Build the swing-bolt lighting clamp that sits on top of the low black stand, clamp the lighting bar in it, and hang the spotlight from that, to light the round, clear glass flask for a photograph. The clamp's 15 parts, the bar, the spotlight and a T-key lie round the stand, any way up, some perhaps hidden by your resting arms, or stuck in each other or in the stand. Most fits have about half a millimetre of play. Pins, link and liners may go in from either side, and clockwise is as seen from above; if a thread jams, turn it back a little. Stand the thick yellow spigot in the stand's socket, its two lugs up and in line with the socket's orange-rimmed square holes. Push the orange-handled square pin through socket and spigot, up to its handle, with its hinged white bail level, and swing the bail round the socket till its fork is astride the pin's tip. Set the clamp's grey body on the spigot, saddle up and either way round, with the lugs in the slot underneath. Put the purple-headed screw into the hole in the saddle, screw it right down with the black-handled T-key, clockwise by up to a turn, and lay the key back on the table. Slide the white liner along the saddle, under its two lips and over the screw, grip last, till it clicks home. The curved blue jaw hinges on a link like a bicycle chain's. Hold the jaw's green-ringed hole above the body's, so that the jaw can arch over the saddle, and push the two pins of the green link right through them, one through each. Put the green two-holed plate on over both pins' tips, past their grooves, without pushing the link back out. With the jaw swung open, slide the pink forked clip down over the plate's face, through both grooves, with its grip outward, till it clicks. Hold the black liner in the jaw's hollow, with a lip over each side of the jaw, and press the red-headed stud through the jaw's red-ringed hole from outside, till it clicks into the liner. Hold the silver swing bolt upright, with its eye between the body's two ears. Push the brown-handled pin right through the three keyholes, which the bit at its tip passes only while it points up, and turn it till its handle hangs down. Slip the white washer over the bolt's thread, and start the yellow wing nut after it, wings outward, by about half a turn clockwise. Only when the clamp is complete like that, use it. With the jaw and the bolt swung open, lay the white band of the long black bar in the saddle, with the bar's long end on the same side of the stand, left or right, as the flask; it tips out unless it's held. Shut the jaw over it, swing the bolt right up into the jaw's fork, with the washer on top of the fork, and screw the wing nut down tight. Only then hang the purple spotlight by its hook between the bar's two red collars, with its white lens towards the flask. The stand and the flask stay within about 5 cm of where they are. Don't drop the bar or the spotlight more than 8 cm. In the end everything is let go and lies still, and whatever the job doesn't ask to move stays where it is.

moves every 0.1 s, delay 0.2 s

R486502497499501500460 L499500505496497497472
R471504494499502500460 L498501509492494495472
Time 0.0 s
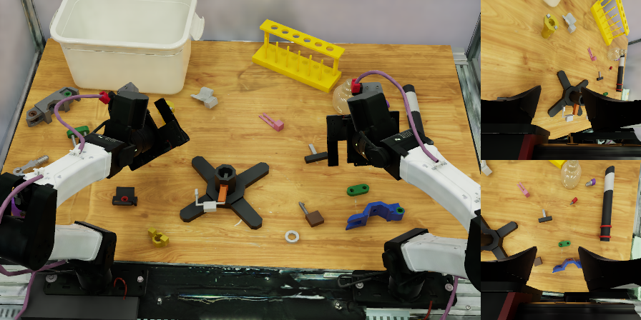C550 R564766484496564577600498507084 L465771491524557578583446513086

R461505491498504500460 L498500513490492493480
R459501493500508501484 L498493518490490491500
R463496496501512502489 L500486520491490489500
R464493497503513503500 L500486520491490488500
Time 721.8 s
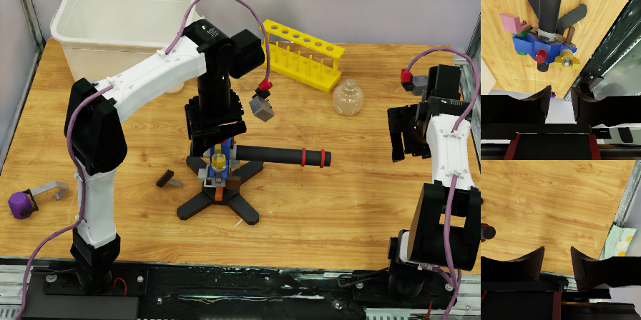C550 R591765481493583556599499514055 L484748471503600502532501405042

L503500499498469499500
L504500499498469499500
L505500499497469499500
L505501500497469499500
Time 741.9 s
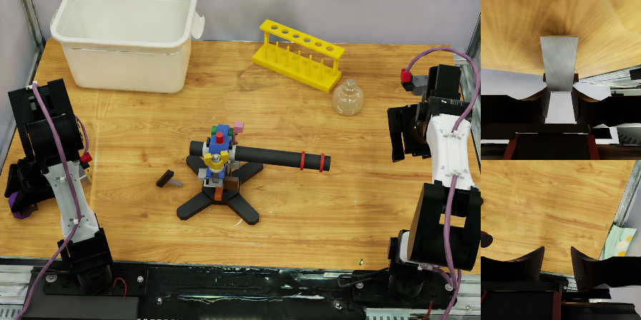C550 R591765481493583556599499514055 L384790467459588475549498413043

L500482500
L501492498
L500493501
L499493503
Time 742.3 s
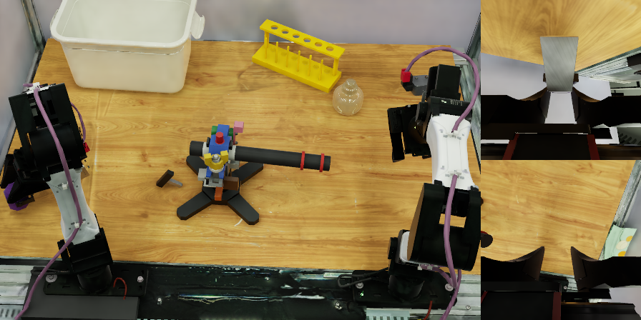C550 R591765481493583556599499514055 L383783467459588476549500413043

L499493504
L498494504
L499496503
L500498501
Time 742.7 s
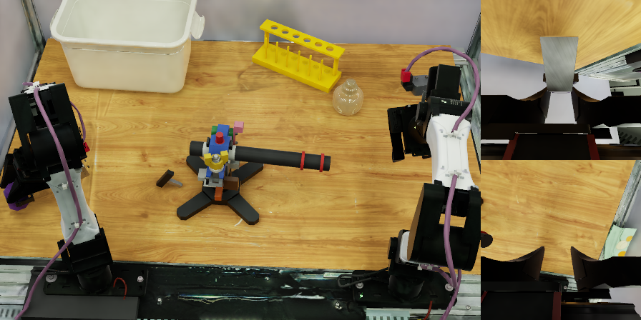C550 R591765481493583556599499514055 L383782468459588476549499413043

hold
hold
hold
hold
hold
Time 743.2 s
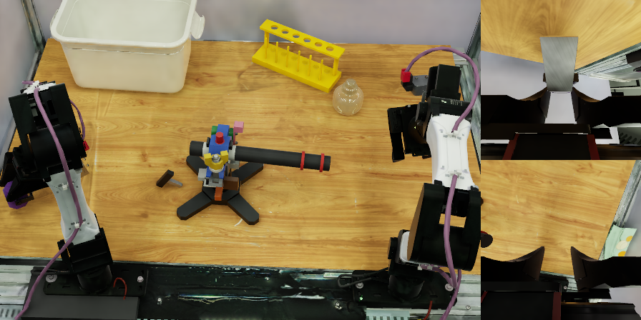C550 R591765481493583556599499514055 L383781468459588476549500413043

hold
L506493512505498504490
L513487524510497507490
L516484528512497509490
L519482528514497510490
L520482525515496510490
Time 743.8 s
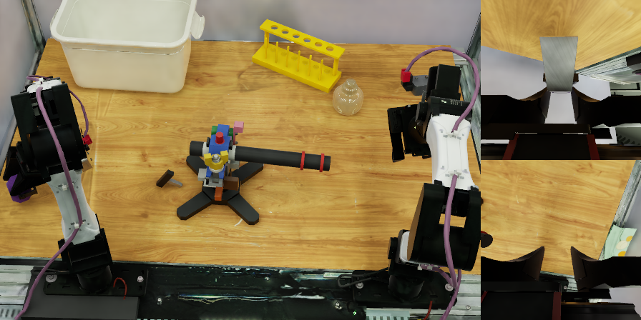C550 R591765481493583556599499514055 L387778474456588484549509413043

L518482523515496510490
L521480525517496510490
L523480525518495509490
L522481523518496508490
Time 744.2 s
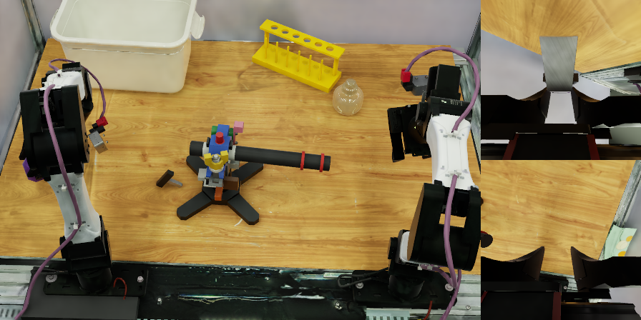C550 R591765481493583556599499514055 L394774482450586496548524416043

L525480523519496507490
L527480522520496506490
L525480521520496505490
L529480521521496504490
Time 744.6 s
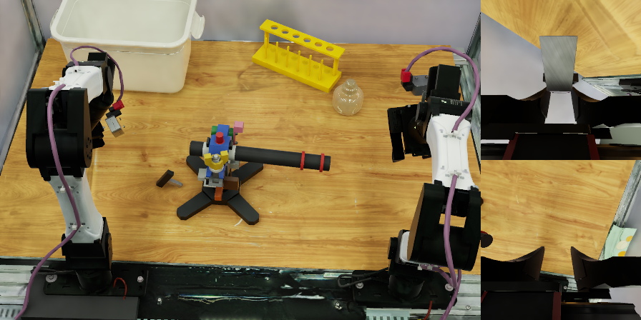C550 R591765481493583556599499514055 L405769490446583511547541422043

L530480519521496503490
L529481518520496502490
L532481517521496501490
L532480516522496499490
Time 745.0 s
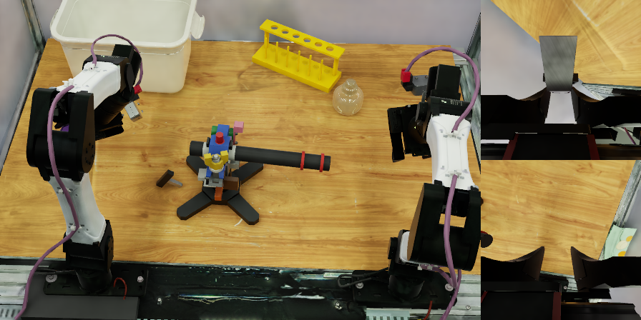C550 R591765481493583556599499514055 L415765495446581524546552428043

L530481514521496499490
L533480513522496497490
L535479513523496496490
L533480512522496496490
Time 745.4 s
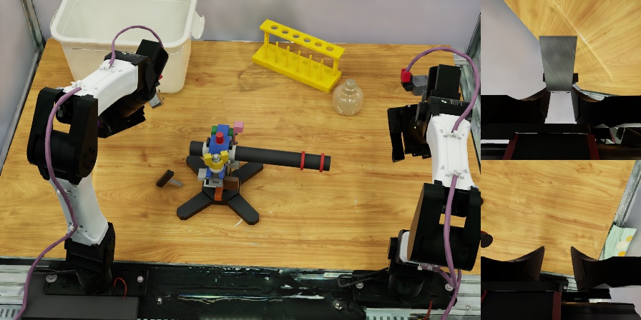C550 R591765481493583556599499514055 L426761498448577537548562437043

L535479510522496494490
L536478509522496493490
L533479508521496493490
L536478506521496491490
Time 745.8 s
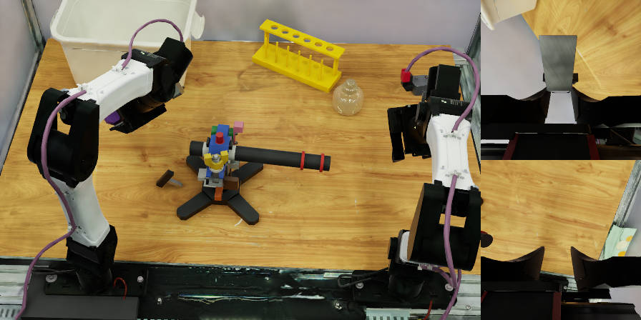C550 R591765481493583556599499514055 L438757500453573549551568448043

L536477504521496490490
L533478503520496490490
L535476501520497489490
L535476500520496488490
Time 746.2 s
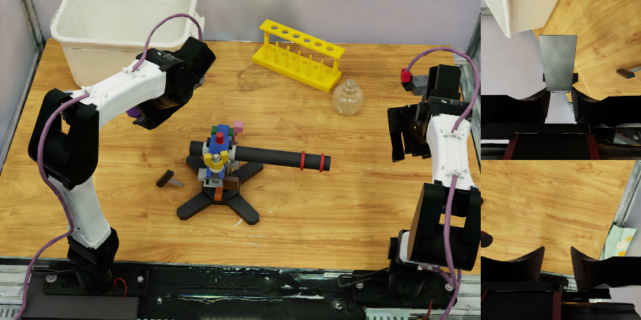C550 R591765481493583556599499514055 L452752500462569562558570458043

L534476500519496488490
L537477498518497486490
L537478496517497486490
L537478495516497485490
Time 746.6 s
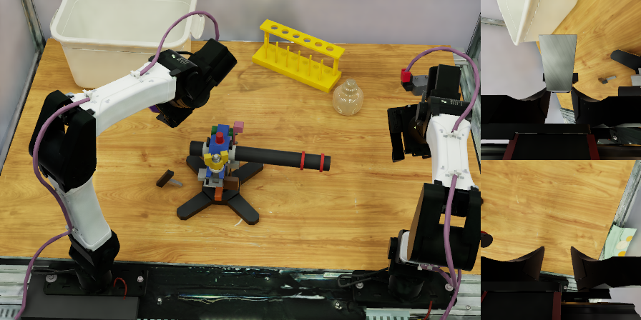C550 R591765481493583556599499514055 L463748498469565570565568466043

L538478493516497484490
L538479492515497484490
L538481491514497484490
L539484489513497483490
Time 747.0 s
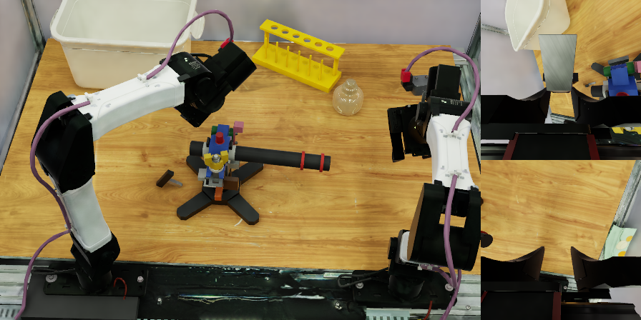C550 R591765481493583556599499514055 L477742494482560578575560471043

L540487489512497483490
L539492489511496484490
L540498488509497485490
L541503488508497486490
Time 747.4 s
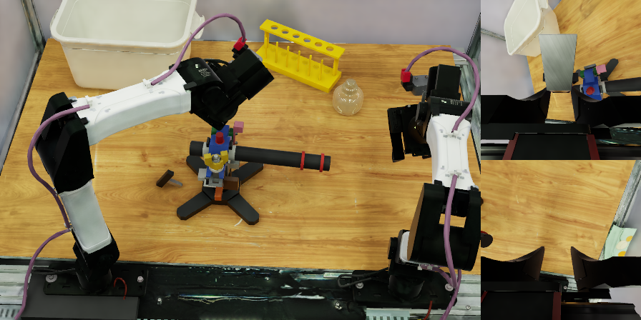C550 R591765481493583556599499514055 L487739488492556582582550473043

L541507487506497487490
L542508486506497486490
L542509485506497485490
L542510483506497485490
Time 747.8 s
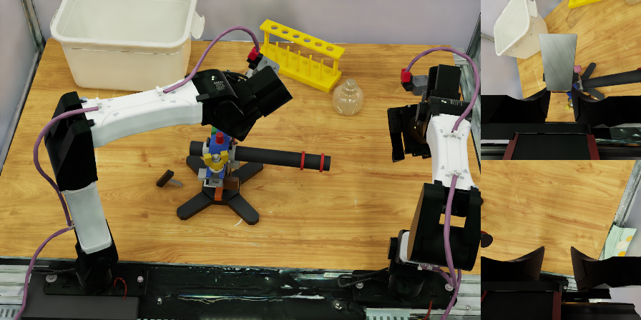C550 R591765481493583556599499514055 L499741481500555583587541473043

L533507491506497487490
L533507489506497487490
L534507487505497487490
L538510482505498486490
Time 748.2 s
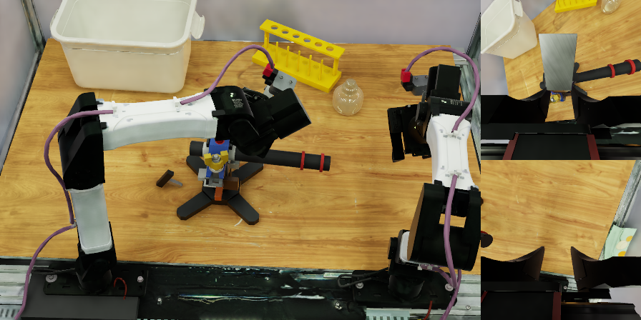C550 R591765481493583556599499514055 L508744474507555583590533471043

L533509486505498489490
L533509485504498488490
L532508484504497487490
L536509479504498485490
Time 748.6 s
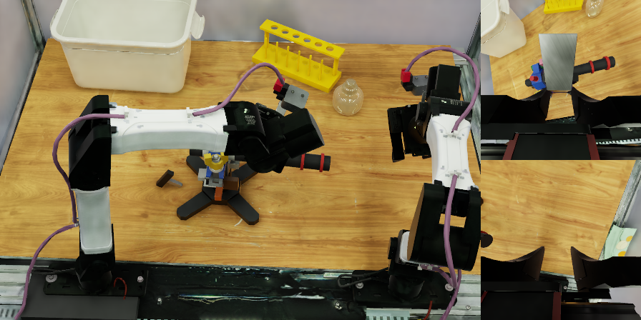C550 R591765481493583556599499514055 L517747467514554583592525469043

L531507483504498488490
L532508482504498487490
L533508483503498486490
L537510479503498484490
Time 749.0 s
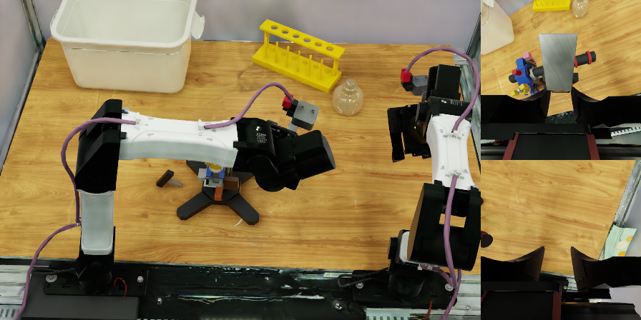C550 R591765481493583556599499514055 L524750459520554582593516466043

L532508483503498487490
L532515486503497486490
L533520491503494486490
L532524493503493486490
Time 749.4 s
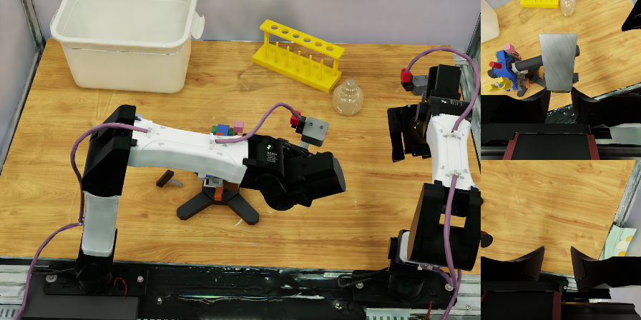C550 R591765481493583556599499514055 L532754451527553580593507465043

L524534504504489490490
L517538512504486492490
L511531517505486494490
L506529523506485495490
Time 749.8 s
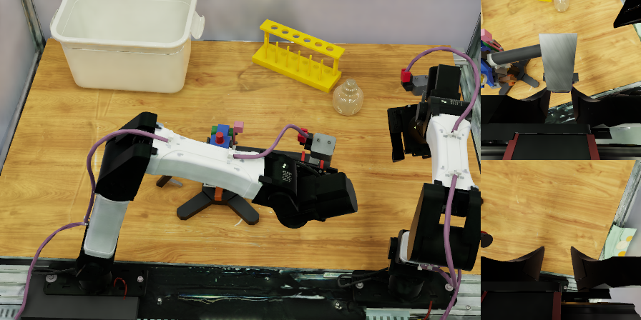C550 R591765481493583556599499514055 L538763448526552581595499470043

L503525527506486496490
L501517527507487496490
L501517525507490497490
L503516520507493497490
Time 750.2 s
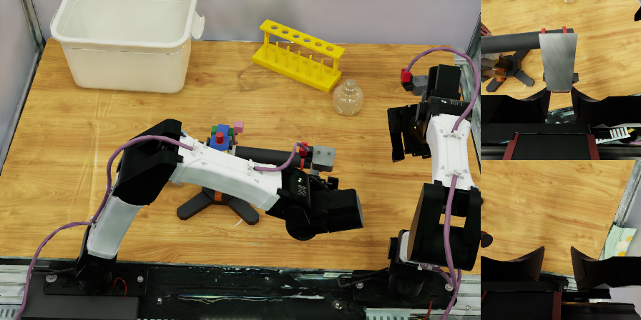C550 R591765481493583556599499514055 L538772452517552584598499480043

L503516518506494498490
L501516517506495499490
L499518517506496500490
L498517516506496500490
